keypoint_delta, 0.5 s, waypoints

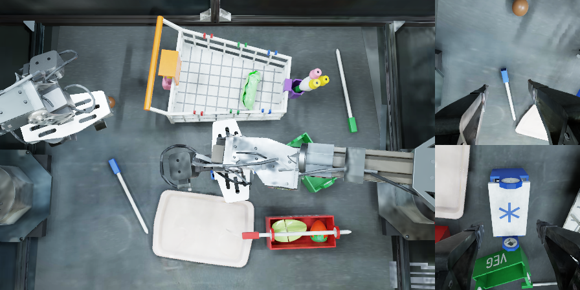R 38 760 63, 1 100 0, -14 0 99, 61. L -252 711 126, -1 100 2, 94 0 35, 48. Camera 862, 1 99 14, 100 -1 0

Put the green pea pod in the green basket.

R508462525514500510483499493 L500500500504500502496500499
